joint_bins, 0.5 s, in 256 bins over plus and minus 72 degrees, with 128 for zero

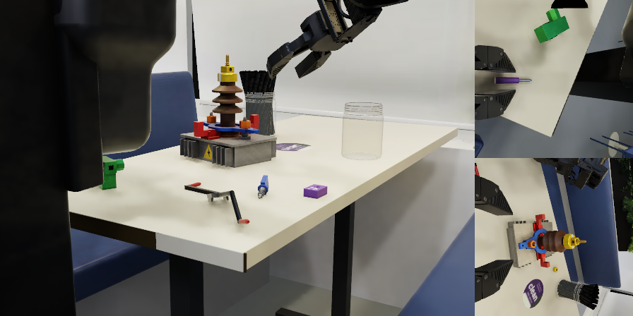R joints -90 -95 90 -139 -76 28 27, 380 -142 229, 31 76 -57, 92 -38 -1, 72. L joints -58 80 -94 -111 13 -35 -78, 129 247 20, -60 -38 -71, -53 85 0, 28. Camera -680 -699 297, 83 53 -21, 54 -84 0

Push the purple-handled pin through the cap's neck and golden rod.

133 174 115 151 117 135 111 133 126 130 129 125 131 130 125 0
